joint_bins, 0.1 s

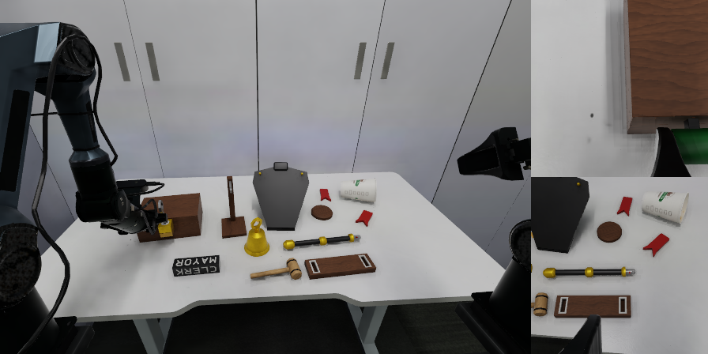R joints 3 -2 -26 2 69 -1, 97 -292 368, 78 9 -62, 11 -99 0, 100. L joints 0 130 -31 -5 -47 -1, 357 322 73, 65 7 -76, 11 -99 0, 38. Camera -175 34 505, 87 -5 -48, -6 -100 0

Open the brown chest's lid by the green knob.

128 128 128 128 128 128 255 128 128 128 128 128 128 84
